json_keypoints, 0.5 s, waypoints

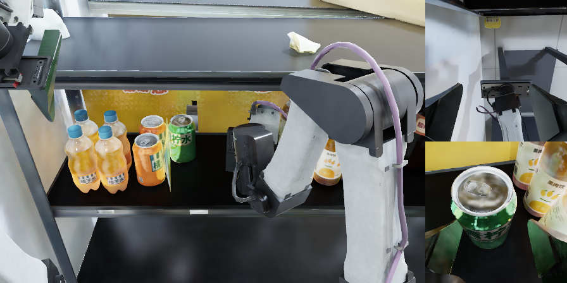R 407 -112 62, 96 -20 -19, -20 -98 2, 85. L 190 272 308, 44 -2 -90, -2 -100 1, 87. Camera -246 -4 566, 81 0 -58, 0 -100 0
{"right": {"points": [291.6, -87.8, 84.7, 417.5, -60.6, 61.1, 396.4, -163.1, 62.9]}, "left": {"points": [137.3, 274.1, 415.5, 189.2, 218.1, 308.6, 191.7, 325.0, 307.3]}}

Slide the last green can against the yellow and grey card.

{"right": {"points": [300.0, -81.7, 82.2, 425.4, -50.8, 60.4, 407.5, -154.0, 62.8]}, "left": {"points": [137.1, 274.1, 415.6, 189.1, 218.0, 308.8, 191.5, 324.9, 307.3]}}
